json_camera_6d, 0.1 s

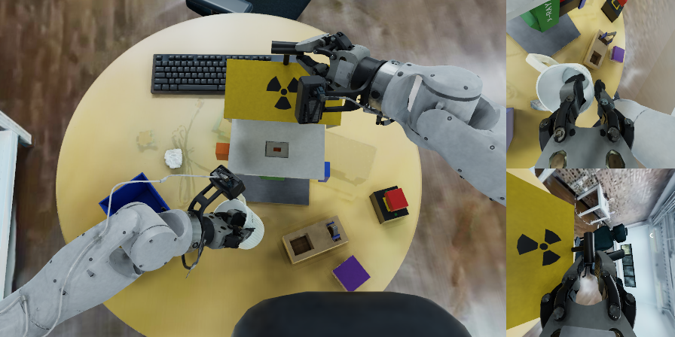R 84 -199 669, -74 -46 49, 4 -75 -66, 20. L -18 127 830, 66 7 75, 65 45 -61, 16. Camera 1030, 0 -33 -94
{"right": {"position": [0.084, -0.199, 0.669], "rotation": [-0.671, 0.471, -0.573, 0.036, -0.751, -0.659], "gripper": 0.020}, "left": {"position": [-0.018, 0.127, 0.830], "rotation": [0.380, -0.889, -0.255, 0.647, 0.453, -0.613], "gripper": 0.016}}

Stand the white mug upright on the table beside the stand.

{"right": {"position": [0.085, -0.164, 0.660], "rotation": [-0.671, 0.525, -0.523, 0.033, -0.684, -0.729], "gripper": 0.000}, "left": {"position": [-0.019, 0.142, 0.883], "rotation": [0.516, -0.824, -0.234, 0.703, 0.563, -0.434], "gripper": 0.000}}
